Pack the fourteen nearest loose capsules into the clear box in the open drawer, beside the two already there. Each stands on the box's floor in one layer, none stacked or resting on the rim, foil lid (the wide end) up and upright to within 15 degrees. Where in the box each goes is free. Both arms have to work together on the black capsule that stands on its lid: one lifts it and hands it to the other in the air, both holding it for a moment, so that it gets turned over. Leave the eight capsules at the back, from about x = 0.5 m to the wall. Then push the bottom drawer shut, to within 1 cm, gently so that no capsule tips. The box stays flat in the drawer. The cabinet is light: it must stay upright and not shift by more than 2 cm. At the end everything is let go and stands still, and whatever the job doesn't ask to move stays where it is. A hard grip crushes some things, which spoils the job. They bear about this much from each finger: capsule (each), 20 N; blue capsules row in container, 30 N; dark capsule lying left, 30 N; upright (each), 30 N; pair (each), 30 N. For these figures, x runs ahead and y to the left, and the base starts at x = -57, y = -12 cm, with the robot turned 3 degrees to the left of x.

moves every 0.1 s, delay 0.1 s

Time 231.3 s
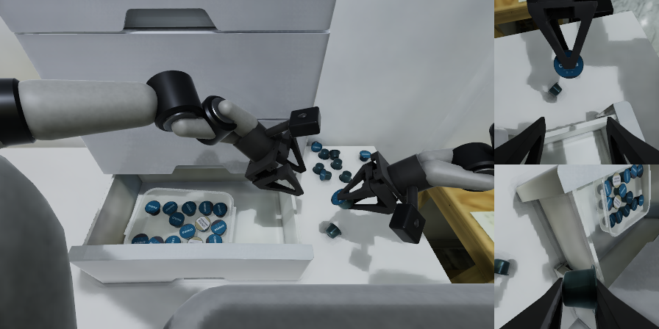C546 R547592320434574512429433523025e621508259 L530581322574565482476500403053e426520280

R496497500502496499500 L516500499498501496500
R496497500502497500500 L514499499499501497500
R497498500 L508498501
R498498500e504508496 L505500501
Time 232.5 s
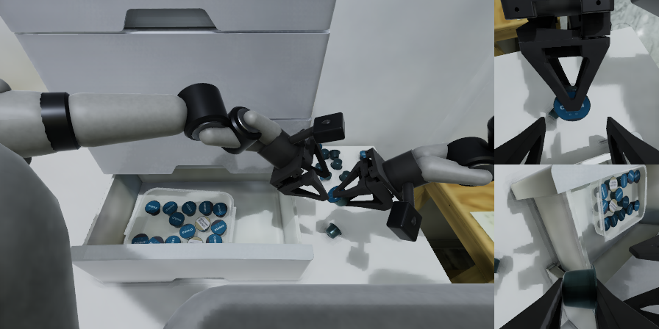C546 R546591320434574511428433518025e623512258 L540583321577561480474500403053e429526286

Re501504497 L498502501
R499497501 L498502501
R500498500 L498501501
hold
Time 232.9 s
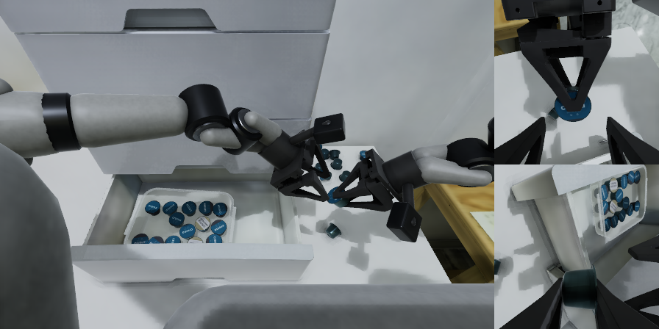C546 R546591320434574511428433519025e623513257 L539584321577561480474500403053e429526286

hold
hold
hold
hold
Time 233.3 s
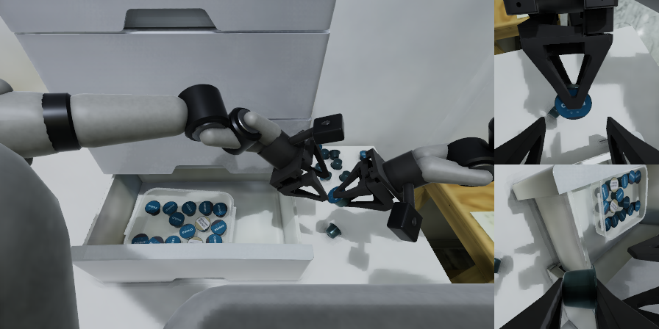C546 R546591320434574511428433518025e623513257 L539584321576561480474500403053e429526286

hold
hold
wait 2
L502501500499500500500
L504502499498499500500
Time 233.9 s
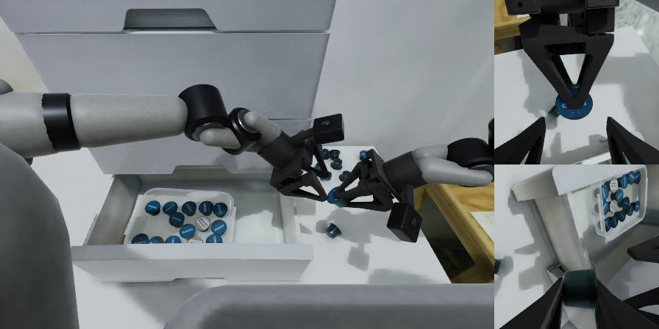C546 R546591319434574511428433518025e623513257 L539584321576561480475500403053e429526286

L508505498498498500500
L511505497498498499500
L509504497
L507503498498500500500
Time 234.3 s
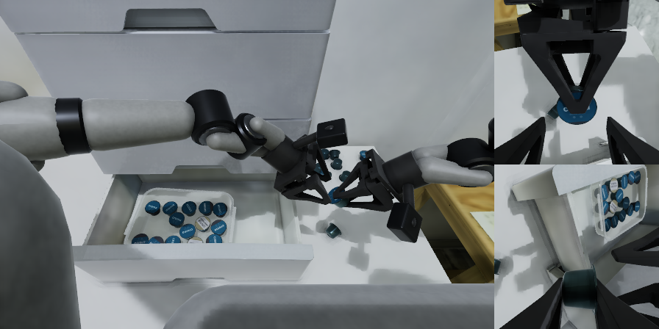C546 R546591319434574511428433518025e623513257 L542587321577561480477498403053e431528288

L507503498
L508502497499499499500
L507502497
L506501498499500500496
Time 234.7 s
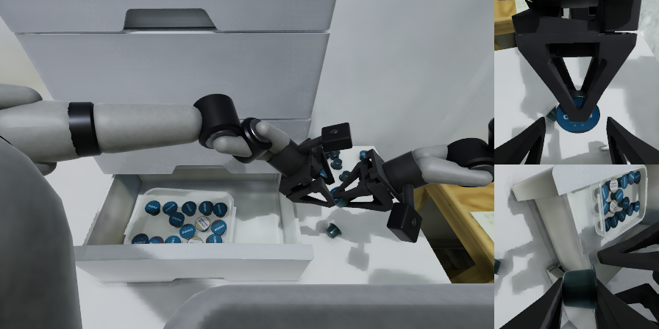C546 R546591319434574511428433518025e623513257 L544589321577561481478497403053e432530290

L506500498
L504499498499500499495
L503498499499500499495
L502498500500500499495
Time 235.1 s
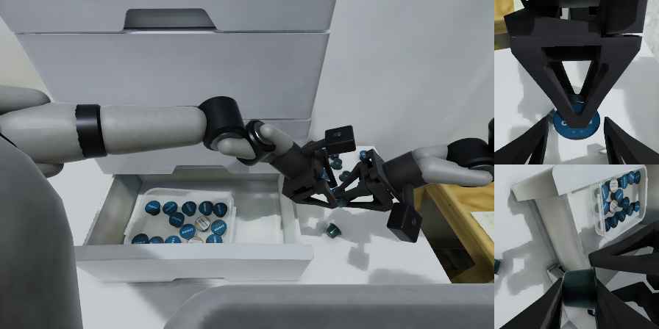C546 R546591319434574511428433518025e623513257 L545589321576562480478496403046e433530290

L502498499500500499495
L502498499500500499495
L502498499500500499495
L502498499500500500495
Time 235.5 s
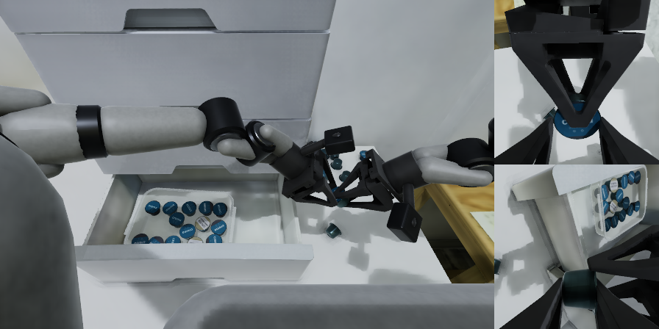C546 R546591320434574511428433518025e623513257 L545590321576561480478496403039e433531290

L502498499500500500495
R499498500 L502497499500500499495
R499498500 L502497499500500499495
R499498500 L501498500500500500495
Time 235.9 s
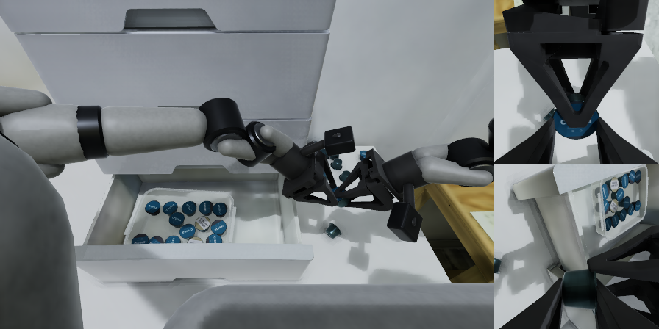C546 R546591320434574511428433518025e623513257 L545590321576561480478496403035e433531290

L501498500500500500508
L501498499
L501498499
hold
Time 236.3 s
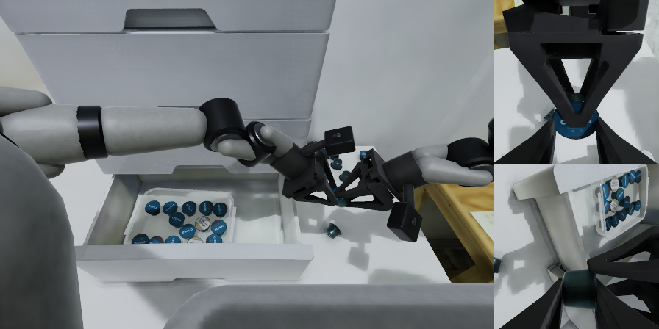C546 R546591320434575511428434518025e623513257 L545590321576561480478496402034e433531291

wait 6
R500499500500500500514
R500499500500500500514
R500499500500500500509
L498499502
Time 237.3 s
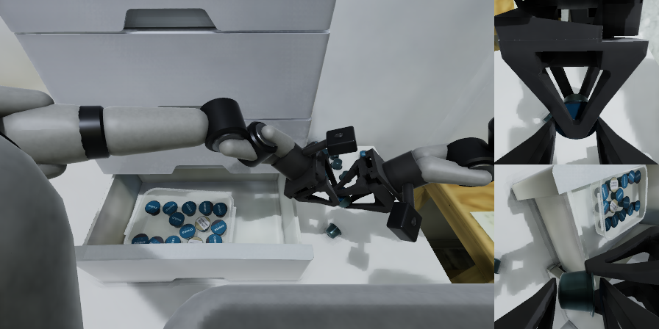C546 R546591320434574511428433518037e623513257 L545589320577561480478496403034e433531291

L498499501
hold
R503496499500499499500
R506494499500499498500
R512487499501497496500
R517483499502496494500
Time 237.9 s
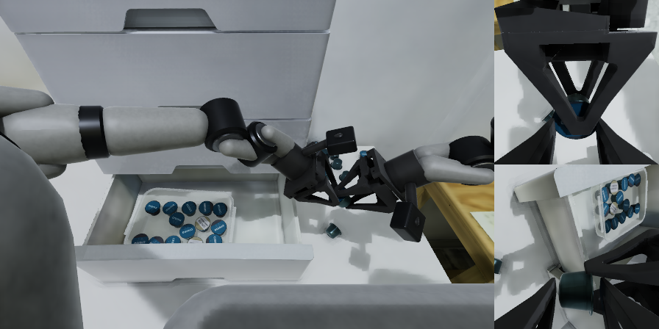C546 R547589318435576508426435517037e622511257 L545590320577561480478496403034e433531291

R519485502503494491500 L496498501500500501500
R519488503504492489500e499493495 L492497502500500502500
R515501504504491487500e504510500 L481497503501499505500
R508510507505490487500 L472496502501498508500
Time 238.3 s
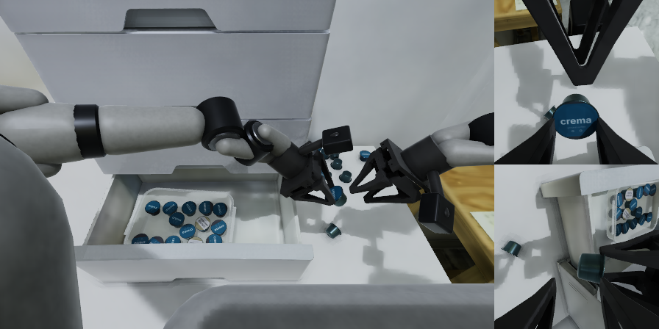C546 R555586319447585505415447505037e622509256 L542589321575563481479496402034e431528289

R502516506504490489500 L465498502501498510500
R501518506503491490500 L463500502500498510500
R500519505502493491500 L463501503501498509500
R499517506503493492505 L463502503501499509500
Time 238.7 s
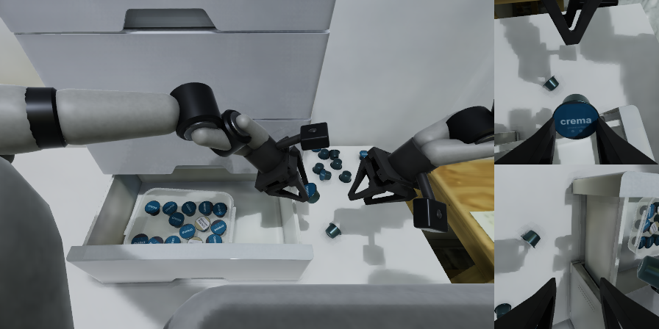C546 R555593320460592502409460492037e624521260 L527589323567572484483495402034e427521282

R500516506503493492505 L463503501501499509500
R500517506503493492500 L463503502501498509500
R499511504502495495500 L474502501501499507500
R499511503501495495500e496511509 L474502501501499507500
